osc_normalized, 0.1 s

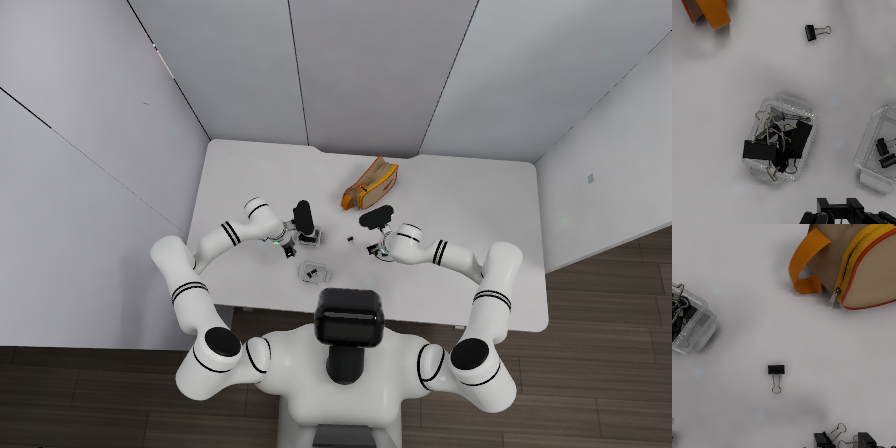R 348 -101 69, 21 12 -97, 46 -89 0, 31. L 327 168 88, 3 -11 -99, -96 -27 0, 18. Camera 15 12 1276, 32 2 -95, 4 -100 0

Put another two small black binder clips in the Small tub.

[0.002, 0.047, -0.004, 0.000, 0.000, 0.000, -0.03, 0.000, 0.006, -0.003, 0.006, -0.001, 0.002, 1.00]
